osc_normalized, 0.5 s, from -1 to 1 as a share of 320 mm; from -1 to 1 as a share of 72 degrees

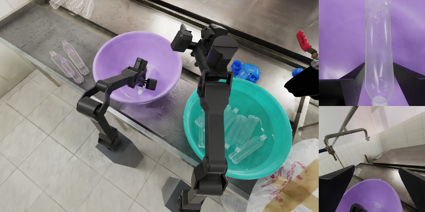R 445 111 481, 66 75 1, 69 -61 -39, 82. L 377 318 51, 43 15 -89, 34 -94 0, 47. Camera 21 -53 840, 34 23 -91, 59 -81 1

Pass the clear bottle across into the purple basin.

[0.000, 0.000, 0.000, 0.000, 0.000, 0.000, -0.90, 0.007, 0.003, -0.029, 0.001, -0.007, 0.001, 0.02]
